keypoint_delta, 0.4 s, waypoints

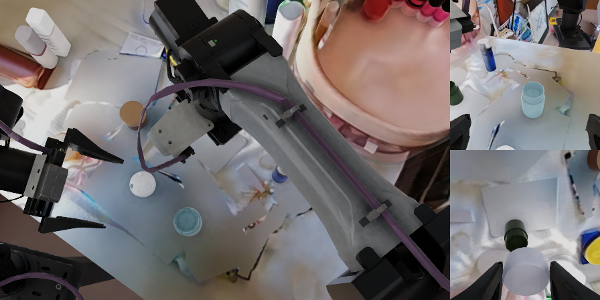R -19 570 204, -8 99 11, -66 -13 73, 36. L -169 548 84, 93 31 -19, -21 3 -98, 87. Camera 704, 0 97 26, 100 0 0

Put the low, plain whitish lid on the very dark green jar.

R513556531500494500544510442 L500496496501485491503499500
